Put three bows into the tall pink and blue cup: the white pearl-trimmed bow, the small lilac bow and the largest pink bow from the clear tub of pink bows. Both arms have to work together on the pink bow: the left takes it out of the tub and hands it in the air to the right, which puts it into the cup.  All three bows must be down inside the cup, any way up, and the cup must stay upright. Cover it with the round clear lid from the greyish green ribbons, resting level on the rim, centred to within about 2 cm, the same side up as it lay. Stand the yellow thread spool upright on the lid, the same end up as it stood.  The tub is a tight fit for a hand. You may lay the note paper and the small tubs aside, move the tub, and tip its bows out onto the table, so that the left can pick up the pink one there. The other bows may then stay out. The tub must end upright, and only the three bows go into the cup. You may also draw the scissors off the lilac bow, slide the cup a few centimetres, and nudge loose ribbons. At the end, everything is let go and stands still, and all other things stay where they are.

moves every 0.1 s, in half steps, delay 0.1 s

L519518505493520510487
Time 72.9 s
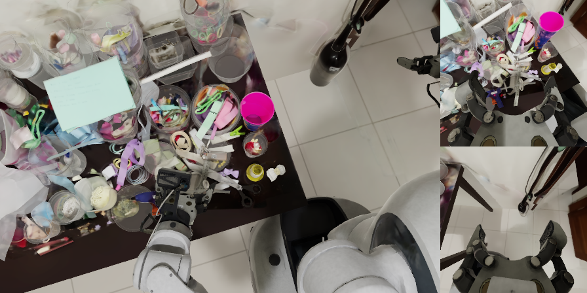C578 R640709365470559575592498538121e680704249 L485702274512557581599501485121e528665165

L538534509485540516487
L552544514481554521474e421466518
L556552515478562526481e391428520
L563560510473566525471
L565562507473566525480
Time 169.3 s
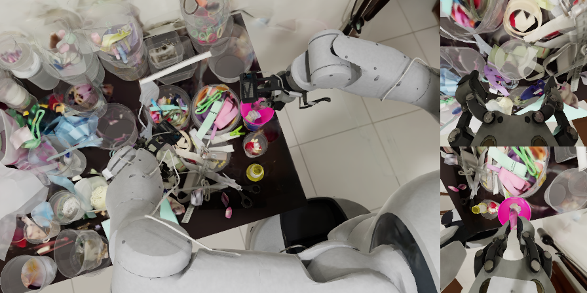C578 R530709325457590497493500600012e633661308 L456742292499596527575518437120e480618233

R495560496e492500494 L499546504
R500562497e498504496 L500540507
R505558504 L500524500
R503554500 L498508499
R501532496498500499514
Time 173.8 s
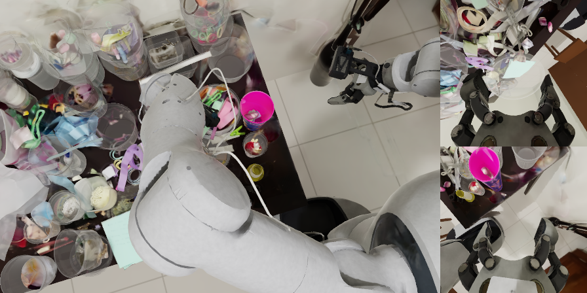C578 R579700335444580521534499594103e689667311 L481708285497595470566479428108e495592251

R578488520502518507512 L591478562509530482490
R540494510500510503507 L599496578521534476490e482520494
R516498505 L602508591529536475490e469538491
L608514593531536469490
L610514594531538469490
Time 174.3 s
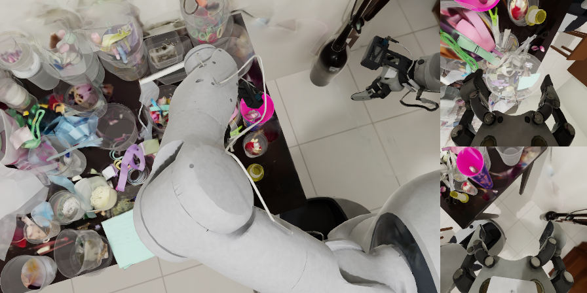C578 R592698338443577528544500590120e703666305 L505705304508598484537482409108e496594254

L603524586525534474490
L603534579519530479490
L580540556509520489490
L562542535499514494490
L528526516498508499490
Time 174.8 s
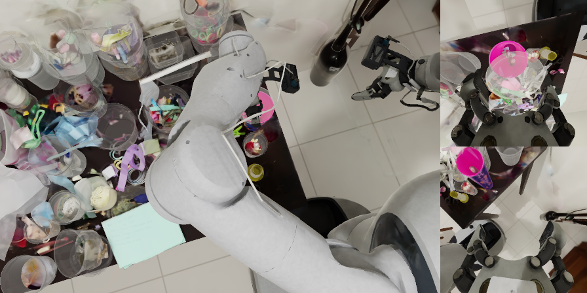C578 R592697339443577528544500590120e703666305 L529712324524597497511494401108e496605263

L508510503e513496515
Le508490503
L496498499
hold
hold
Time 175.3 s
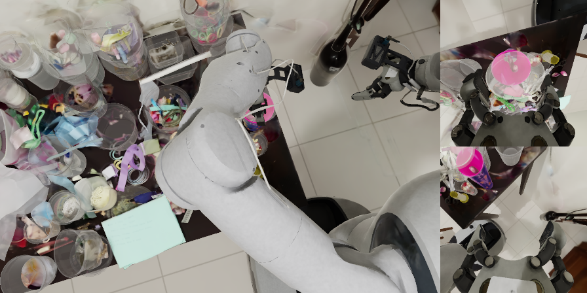C578 R592697339443577528544500590120e703666305 L532714325524597496508493401108e499606267

hold
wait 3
L500522507499498502490
L500542513
L502546507
L502538501499500502490
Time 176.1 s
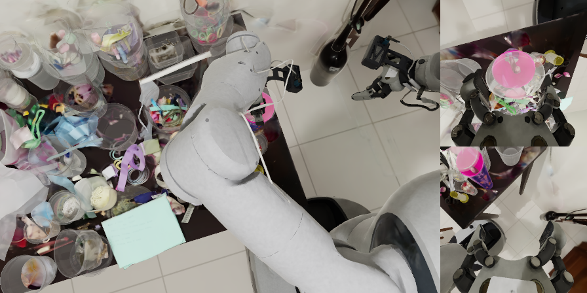C578 R592697339443577528544500590120e703666305 L531720326523597496509493401108e501609270

L502528501e517504518
L502522501e518500516
L496512499499502502514
L497504500499500502514
L498502499500500500511
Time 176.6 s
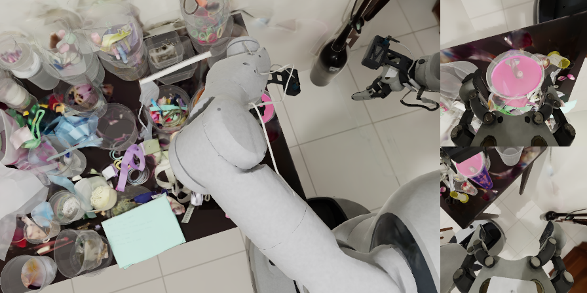C578 R592697339443577528544500590120e703666305 L531724327522597495509493401119e503610273

hold
hold
hold
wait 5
L502470501
L502442501
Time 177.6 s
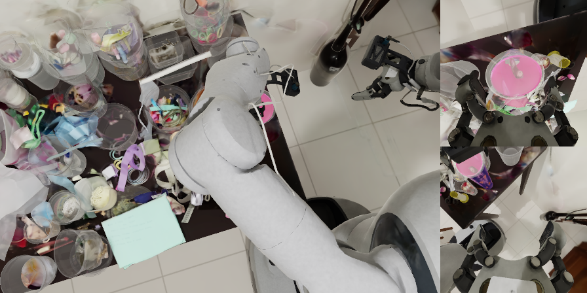C578 R592697339443577528544500590120e703666305 L531724326523597495509493401120e502609272

L499430489502490501496
L499434472502480501500
L499462452503460502483
L498488440503442502486e479454441
L498502423499436502478e475468438
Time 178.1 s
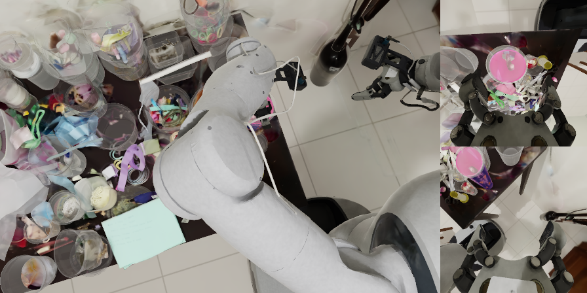C578 R592697339443577528544500590120e703666305 L532711320522597503532495405108e499598262

L499500426500436503485
L501500426502436501477
L503500427503436500484
L503510427501440498477
L505516428500442500484
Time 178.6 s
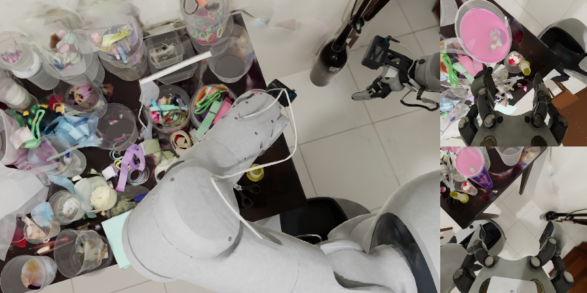C578 R592697339443577528544500590120e703666305 L531713303514598517581499441074e492596246

L507542422500442500490e462548454
L507562415501442498500e458572460
L508582413500448497500
L511592420500454497500
L510582454497474498500
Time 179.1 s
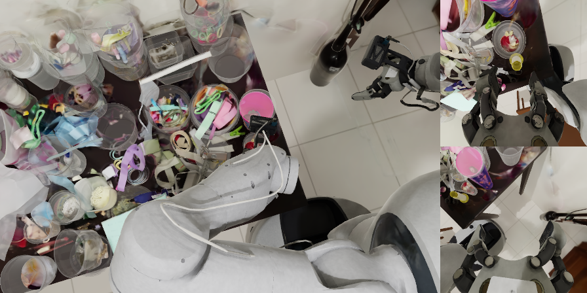C578 R592697339443577528544500590120e703666305 L531726285501597526599501489061e484608238

L509570482495492496500
L499538504
L501514496
hold
hold
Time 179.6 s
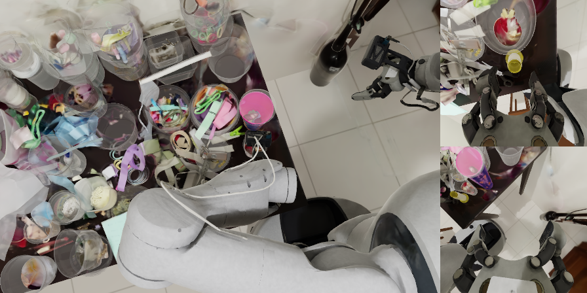C578 R592697339443577528544500590120e703666305 L532737282501597524600500497061e482619243

hold
L501522506
L501546511
L501548508
L501538506
L501530506e513508535
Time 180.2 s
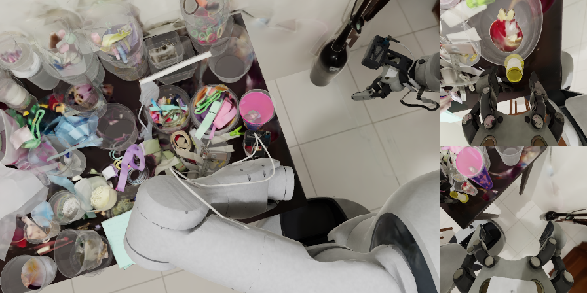C578 R592697339443577528544500590120e703666305 L532745284501597524600500497061e484623248

L499526504e515504537
L497514500499502502460
L497506498497502500460
L498502499498500499460
L498502499500500500463
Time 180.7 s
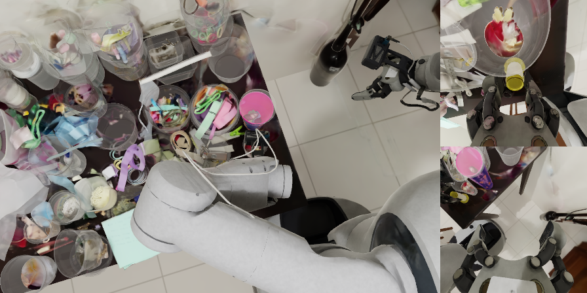C578 R592697339443577528544500590120e703666305 L533748285501597524600500496038e486624253

L498502499500500500464
L497502498500500500464
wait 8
L499468494
L500434490
L502408494
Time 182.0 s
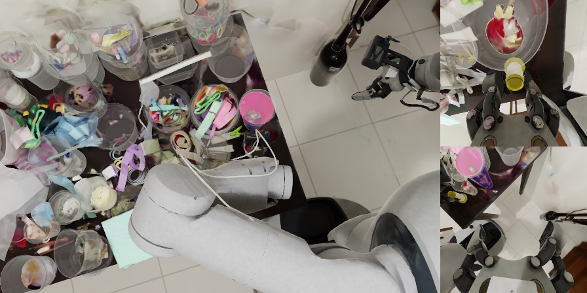C578 R592697339443577528544500590120e703666305 L533742283502597523600499496038e485619249

L500400493
L502398501
L500400510502502501490
L497394533504508501490
L496390552504512501490
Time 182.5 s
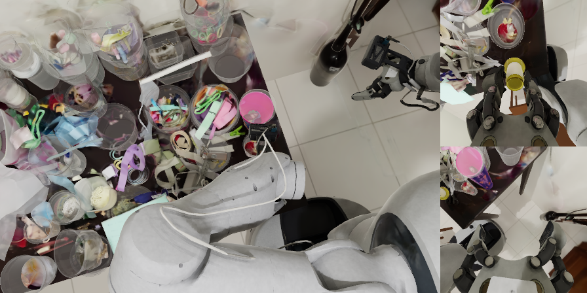C578 R592697339443577528544500590120e703666305 L533720282502598522600499494038e484605236

L489398577506514502490
L488410591506514502490
L487440606503512502490
L491468614503512502490e520490566
L490494618502510501490e522504587
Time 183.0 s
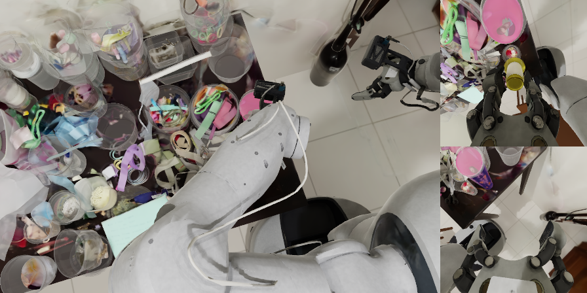C578 R592697339443577528544500590120e703666305 L532700302505597523598500482038e490593236

L493508621500508500490
L493512598499506502490
L497510570499506502490
L496506535
L497502510
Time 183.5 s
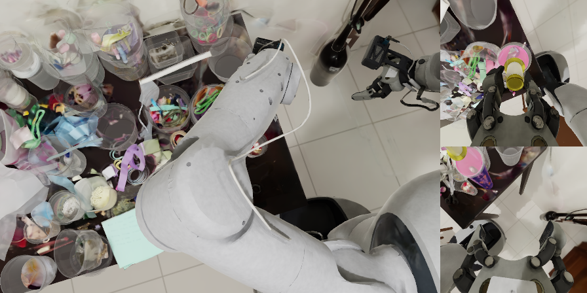C578 R592697339443577528544500590120e703666305 L531701326506597523597500475038e496594254

hold
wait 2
L500518500
L502534501
L502536501
L500530500
